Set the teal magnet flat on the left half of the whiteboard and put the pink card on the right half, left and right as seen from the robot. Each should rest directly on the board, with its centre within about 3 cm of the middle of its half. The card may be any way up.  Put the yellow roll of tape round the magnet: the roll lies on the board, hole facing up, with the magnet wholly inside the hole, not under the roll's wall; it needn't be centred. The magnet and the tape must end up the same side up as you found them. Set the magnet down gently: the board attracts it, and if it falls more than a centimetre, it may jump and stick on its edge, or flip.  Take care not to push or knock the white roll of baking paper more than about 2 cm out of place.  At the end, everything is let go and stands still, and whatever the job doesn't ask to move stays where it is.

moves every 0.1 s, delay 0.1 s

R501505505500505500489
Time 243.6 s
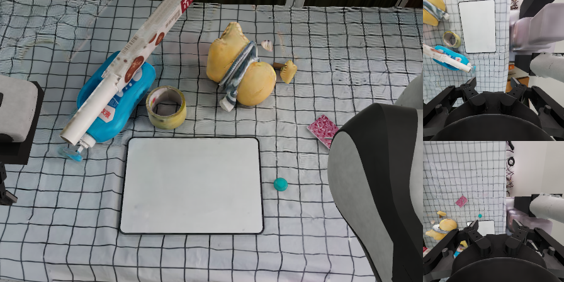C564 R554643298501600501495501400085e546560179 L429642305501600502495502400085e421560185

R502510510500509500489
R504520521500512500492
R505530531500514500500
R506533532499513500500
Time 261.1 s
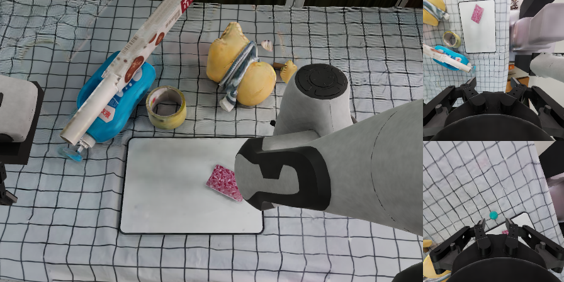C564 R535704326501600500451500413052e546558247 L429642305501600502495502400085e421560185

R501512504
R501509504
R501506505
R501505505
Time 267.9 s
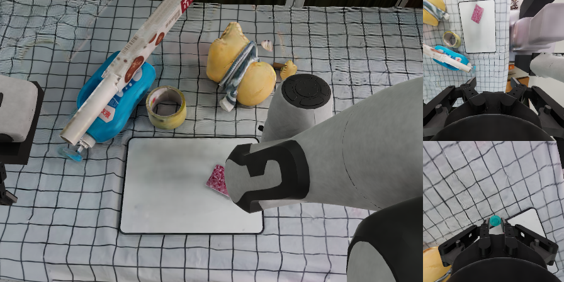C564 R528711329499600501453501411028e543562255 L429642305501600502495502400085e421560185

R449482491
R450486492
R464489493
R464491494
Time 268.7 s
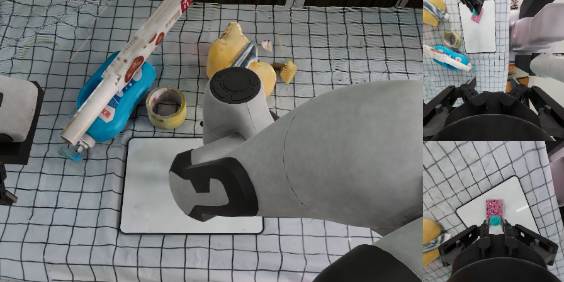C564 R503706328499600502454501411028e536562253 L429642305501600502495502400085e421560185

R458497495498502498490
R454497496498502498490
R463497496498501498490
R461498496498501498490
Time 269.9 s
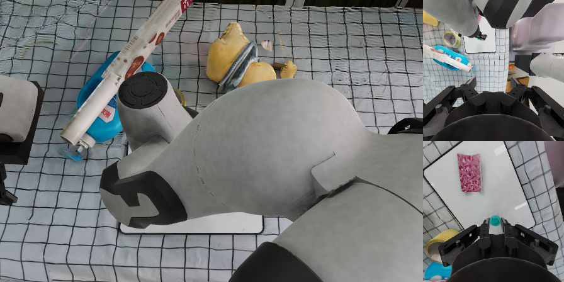C564 R473709328499600501454500411028e525568259 L429642305501600502495502400085e421560185

R487507499
R490505499
R493505499
R494505499
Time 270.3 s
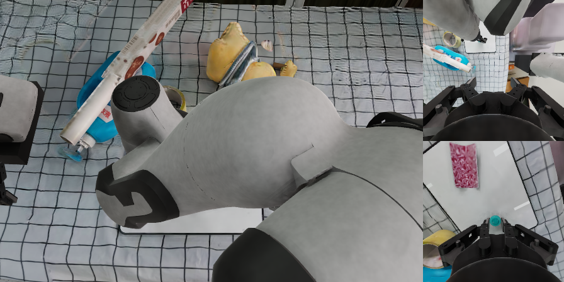C564 R470713328499600499454499411028e523571262 L429642305501600502495502400085e421560185

R495506499
R495505499
R495503499
R496500500
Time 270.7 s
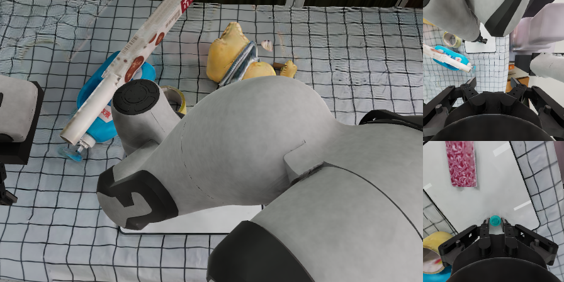C564 R470715328499600499454499411028e523572263 L429642305501600502495502400085e421560185

R496500499
R496500499
R496500499
R496500499
R496500499
R496500499
R496500499
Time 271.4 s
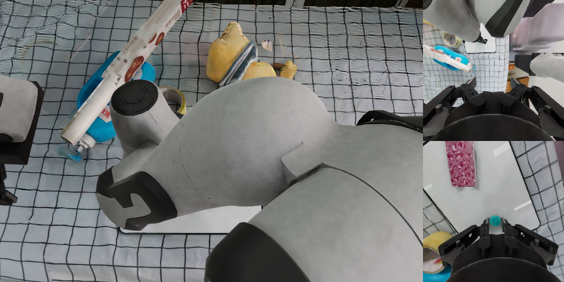C564 R470715328500600500453500412028e522572263 L429642305501600502495502400085e421560185

R498500499
hold
hold
hold
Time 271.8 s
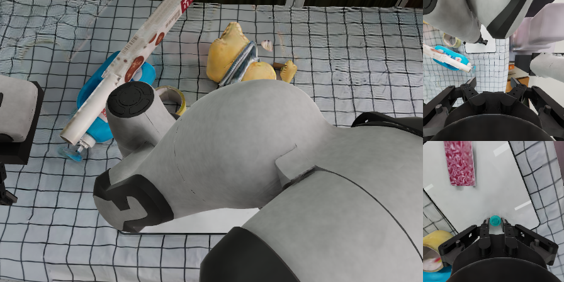C564 R469715327500600500453500412028e521572262 L429642305501600502495502400085e421560185

R501500500500500500524
R501500500500500500524
R501500500500500500524
R501499500500500500517
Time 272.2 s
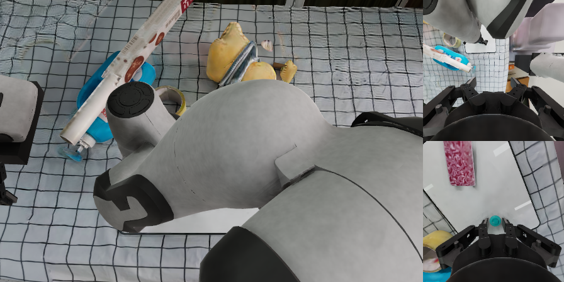C564 R469716327500600500453500412040e521572263 L429642305501600502495502400085e421560185

R501498501500500500507
R501497501
R501497501
R501497501
R501497501
R501497500
R501498500
R501498500
R501495499
R501492499
R501484498
R501477497
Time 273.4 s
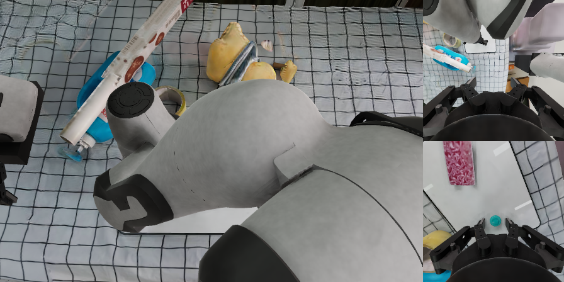C564 R469716328500600500453500412052e521572263 L429642305501600502495502400085e421560185

R506464494 L503503504500500500460
R510452491 L506507508500500500460
R513451487 L507508510500500500460
R523451483 L513515519500500500467
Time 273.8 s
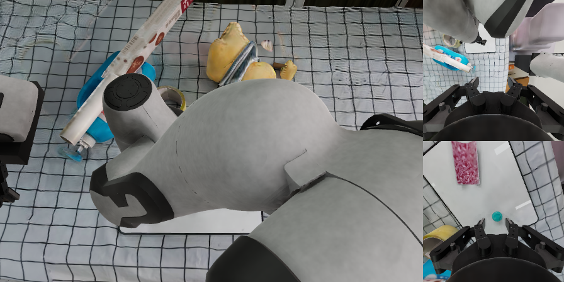C564 R468709329500600502453502412052e523570260 L429642305500600502495502400068e421560185

R532453480497500500500 L519520526500500500477
R538456479496499500500 L524524531500499500486
R546461479496499500500 L528528536499499499495
R550465479497498500500 L530529540
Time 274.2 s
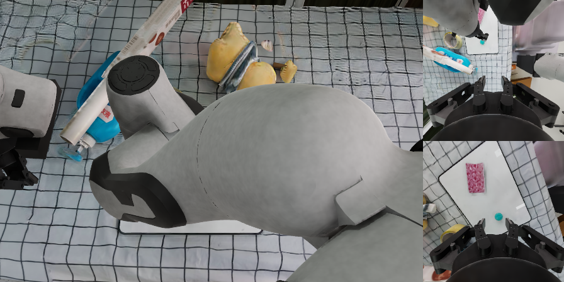C564 R474698329501600503451502413052e528563252 L432647309500600503494503400040e422557191

R552469478497498501500 L530529542
R554474478497498501500 L530530543
R555477478497498501500 L531530544
R555479479497498500500 L531530544
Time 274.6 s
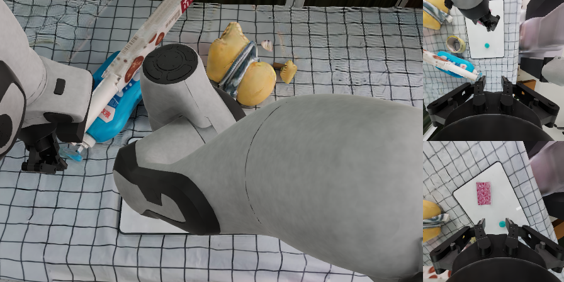C564 R487691327500600502451502413052e534558244 L439655319500600502494502400040e423553205

R555480479497498500500 L531530544
R554480479497498501500 L531530544
R553480479497498501500 L531531544
R553480479498498501500 L531531544
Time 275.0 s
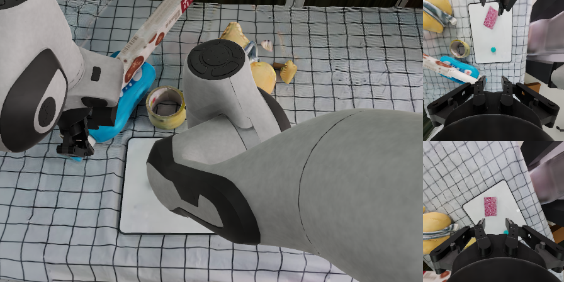C564 R502687325501600502451502413052e539555237 L447663328500600502494502400040e426552220

R553480479498498501500 L531532544499498500500
R552481479498498502500 L531532544
R551481478497498502500 L530532545
R551482478497497502500 L529532546
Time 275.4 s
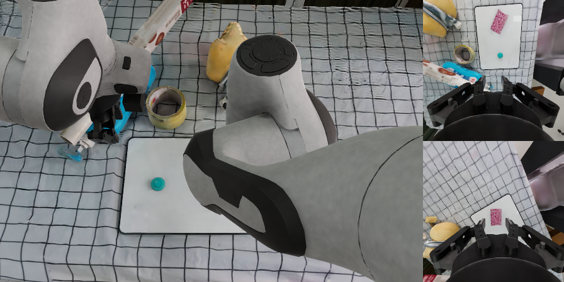C564 R517683324502600502451503413052e544553230 L455671338501600501494501400040e428553235

R549482479497497502500 L528532546
R549482479498498502500 L528534545
R548482479498498502500 L528536545
R548483479498497502500 L527537544
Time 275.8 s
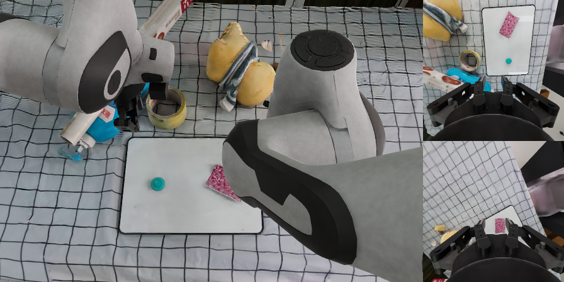C564 R531679322501600501451502413052e547552224 L462679348500600500494500400040e431557250

R534486481498497501500 L521528534
R531488481498497501500 L518528530500499500500
R528489482498497501500 L515526526
R528490482498497501500 L513525525
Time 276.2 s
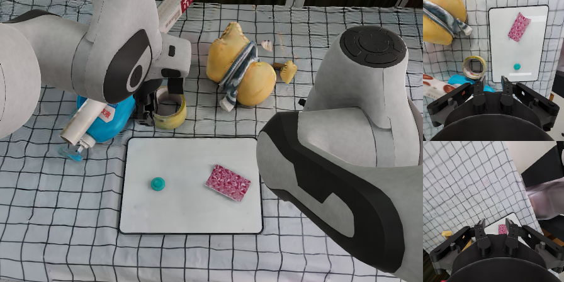C564 R542676320500600501450501413052e550551219 L467687355501600499494499400040e433562261

R528490483498497500500 L512524523
R524491483498497500500 L511521520
R518492484498496500500 L510517518
R514493484498496501500 L508515515
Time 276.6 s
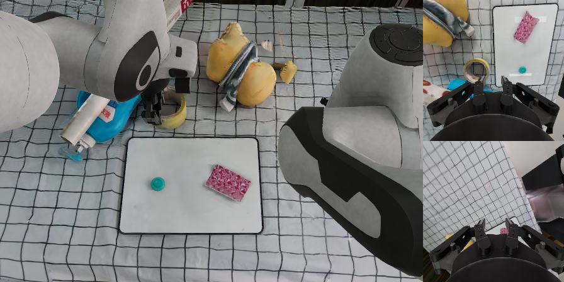C564 R549674320501600501450501413052e551551217 L470693358501600498495498400040e435566267

R513494484498496501500 L506513513
R513494484498497501500 L505513511
R513494484498497501500 L504513511
R513494484498497500500 L504513510
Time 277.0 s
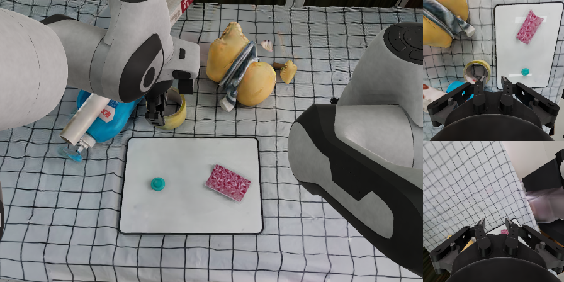C564 R552673319500600501450501413052e551551216 L471696359501600498495498400040e435568269

R511495485498497500500 L504512510
R508495485498497501500 L503509510
R506496485498497501500 L503507510
R504496485498497501500 L503504510
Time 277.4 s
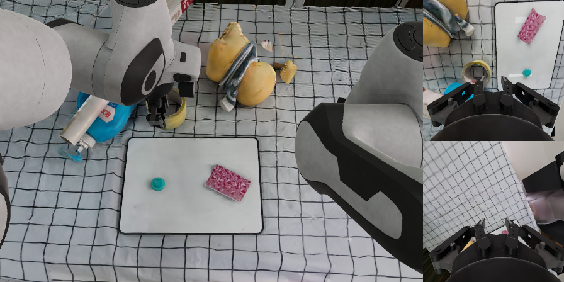C564 R554673319501600501450502413052e551551215 L471699360501600498495498400040e436569270

R503496485498497501500 L503503510
R503497485498497501500 L503503509
R503497485498497501500 L502504509
R503497485498497501500 L502504509
R503497486498497501500 L502504509
R503496486498497501500 L502504509
R502496488 L502504509
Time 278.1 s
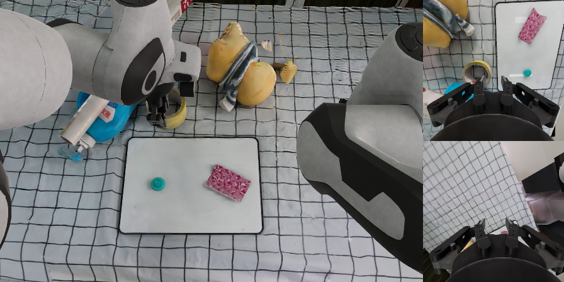C564 R555673318501600501451501413052e552551214 L471699360501600498495498400040e436569271

R501497490 L502504509
R501498490 L502504507
R501498491 L502503505
R501498491 L501502503
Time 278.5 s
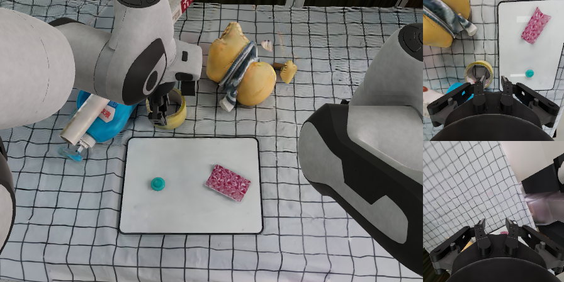C564 R555672317501600501451501413052e552551214 L471699361501600500495500400040e436570271

R501498491
R501498491
R501498491
R501498491
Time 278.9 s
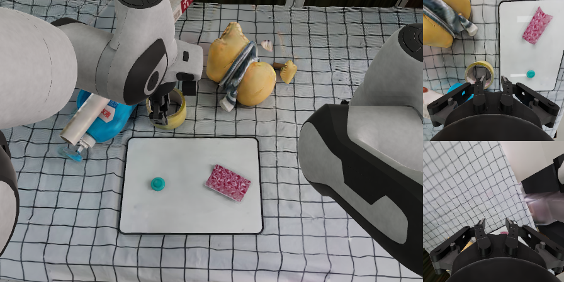C564 R555673317501600501451501413052e552551213 L472700362500600500495500400040e436570272

R501498491
R501498493
R500498495
R498498497
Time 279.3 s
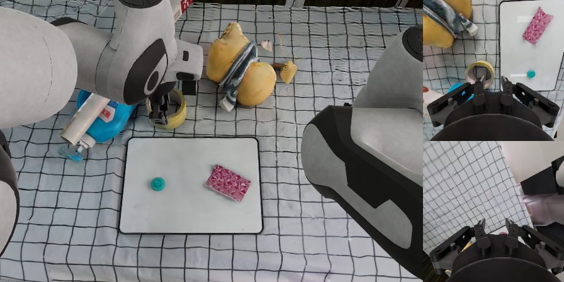C564 R556672316500600500452500412052e552551212 L472700362500600500495500400040e436570272

R497499499
R497500500
R497500500
R497501500
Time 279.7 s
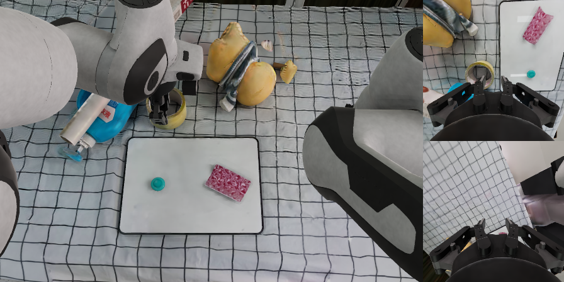C564 R556672315500600500453500412052e552552211 L472700362500600500495500400040e436570272

R497501500
R497501500
R497500500
R497500501
R498500501
R498500501
hold
L500508499
L500516499
L500517499
L500520499
L500519499
L500517499
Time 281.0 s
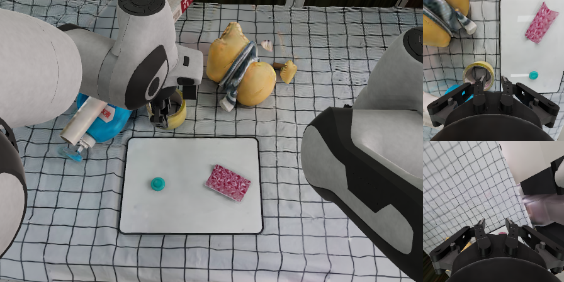C564 R555672315500600500453500412052e552552211 L472704362500600500495500400040e437572274

L500514500
L500509500
L500508500
L500508501
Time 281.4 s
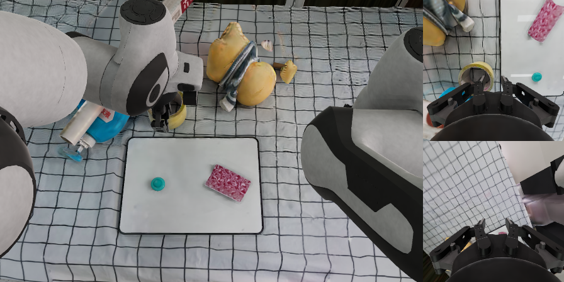C564 R555672315500600500453500412052e551552211 L472708362500600500495500400040e437574276

L500509501
L501509501
L501508501
L501506501
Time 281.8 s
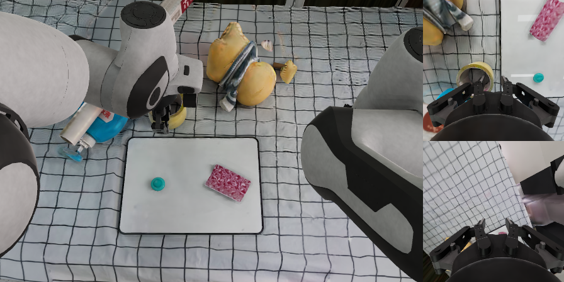C564 R555672315500600500453500412052e551552211 L472710362500600500495500400040e438574277

L501504501
L500502502
L500501502
L500501502
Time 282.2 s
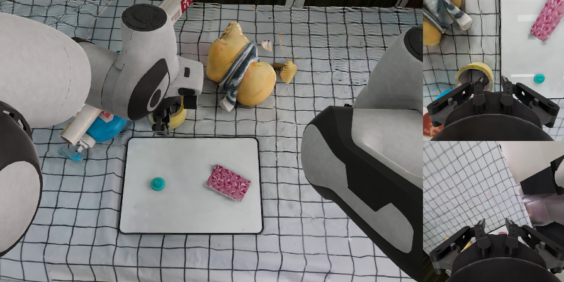C564 R555672315500600500453500412052e551552211 L472711362500600500495500400040e438575277

L500501502
hold
hold
hold
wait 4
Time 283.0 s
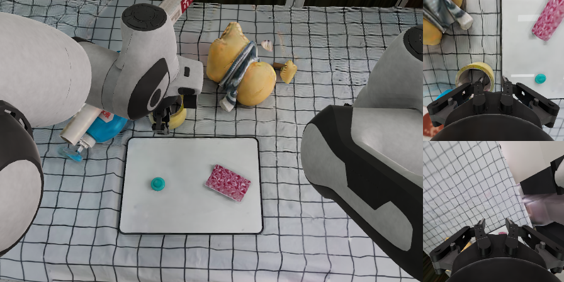C564 R555672315500600499453499412052e551551212 L472711362500600500495500400040e438575278

hold
L500499499500500500460
L500500499500500500460
L500500499500500500464
L500500499500500500473
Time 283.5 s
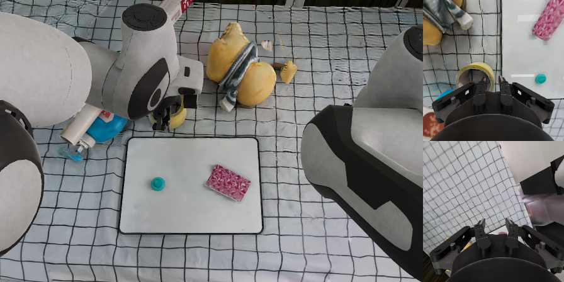C564 R555672315500600499453499412052e551551212 L472711362500600500495500400023e438575278

L500500499500500500482
L500500499500500500490
L500500499500500500490
L500500499500500500490
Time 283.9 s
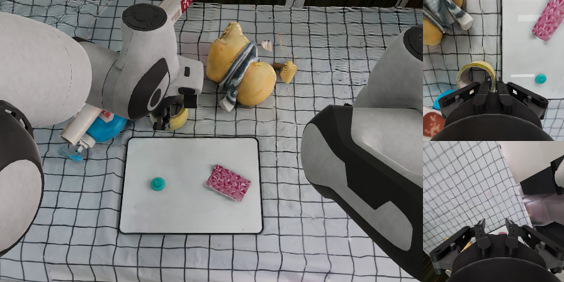C564 R555672315500600499453499412052e551551212 L472711362500600500495500400010e438575277

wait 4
L503496497
L505493494
L510485486
L514476478
L511470466
L507466456
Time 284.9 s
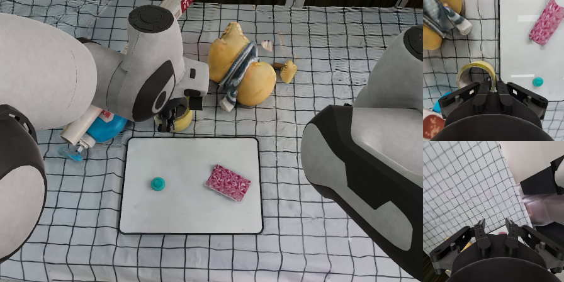C564 R555672315500600499453499412052e551551212 L475710360500600500495500400010e439574276

L502467453
L495472447
L490477444
L488481442
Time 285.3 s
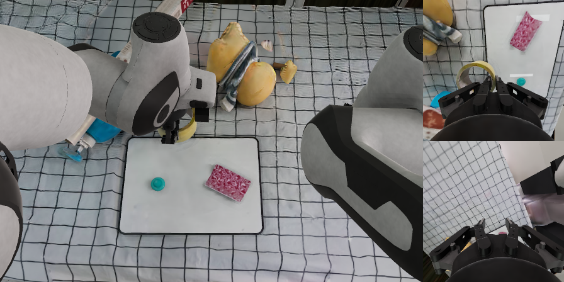C564 R555672315500600499453499412052e551551212 L477704349499600500495500400010e438567268

L486485440
L486486440
L487487443
L489488455
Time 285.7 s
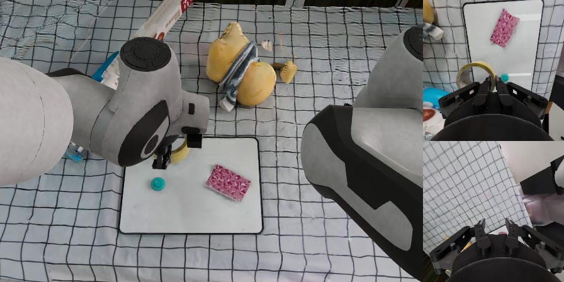C564 R555672315500600499453499412052e551551212 L473702333499600500494500400010e436561258

L491491461
L492493467
L494496470
L495497472
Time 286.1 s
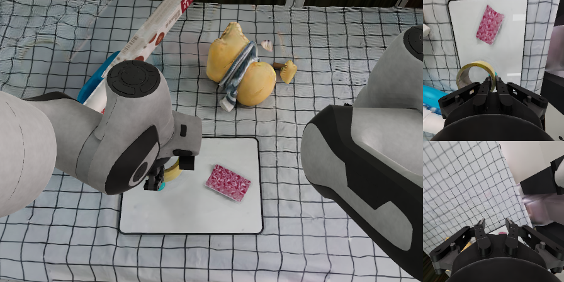C564 R555672315500600499453499412052e551551212 L471701326499600500495500400010e435558252

L496496476
L497496479
L497497484
L498499487
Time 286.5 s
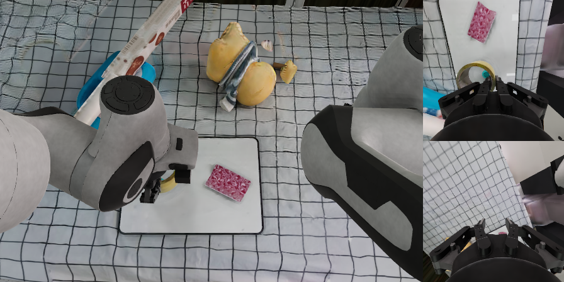C564 R555672315500600499453499412052e551551212 L469702321499600500494500400010e434557249

L499502489
L499504490
L500502491
L500501493
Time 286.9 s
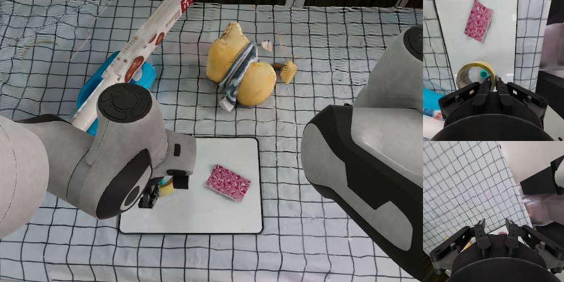C564 R555672315500600499453499412052e551551212 L469703319499600500495500400010e434557249

L501500494
L501499495
L501499495
L501499495
L501499495
L501499496
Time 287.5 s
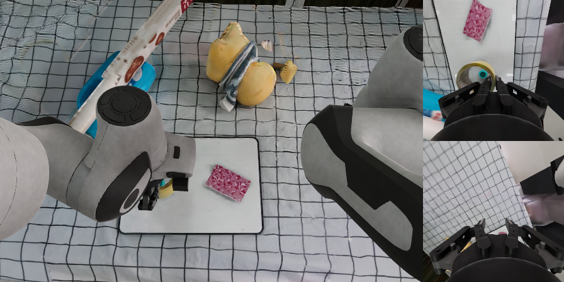C564 R555672315500600499453499412052e551551212 L469704318500600500495500400010e434557249

L500498497
L499498498
L499497499
L499497499
